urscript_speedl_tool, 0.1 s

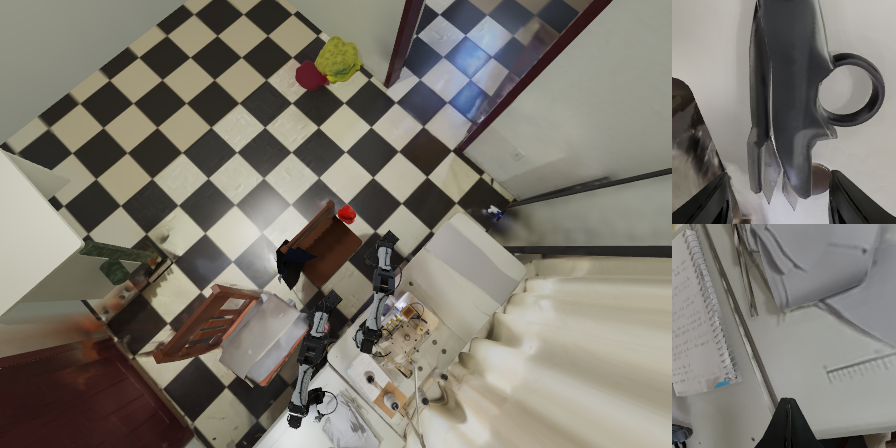R -61 1662 -450, 57 82 -7, -79 52 -32, 0. L 183 1750 -158, 13 99 -3, -64 11 76, 49. Camera 1779, 0 97 23, 100 0 0

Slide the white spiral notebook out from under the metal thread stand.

speedl(in_tool([0.000, 0.000, 0.000, 0.00, 0.00, 0.00]), a=5) # right
rq_move(255) # right
speedl(in_tool([0.007, -0.004, 0.038, 0.02, 0.02, -0.03]), a=5) # left
rq_move(127) # left
